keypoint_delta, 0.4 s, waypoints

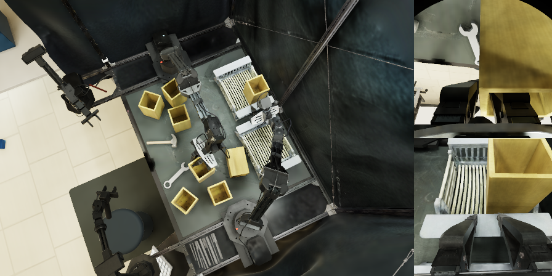R 247 1327 505, -36 54 76, 90 -2 43, 30. L -64 1255 196, -46 83 -32, 57 0 -82, 7. Camera 1426, 0 97 24, 100 0 0

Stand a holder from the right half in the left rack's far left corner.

R494508499502503498494505494 L513469656533501480531499457
